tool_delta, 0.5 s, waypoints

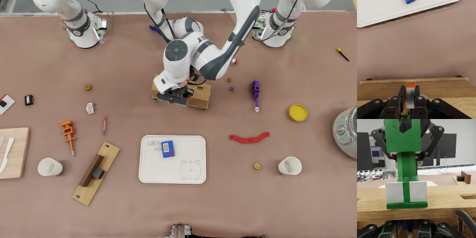R -4 971 493, -23 12 -97, -97 0 23, 26. L -19 914 426, 0 100 1, -97 0 24, 13. Camera 1050, -2 94 33, 100 2 0

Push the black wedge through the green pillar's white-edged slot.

R500500500501499501474 L495499501500498499487
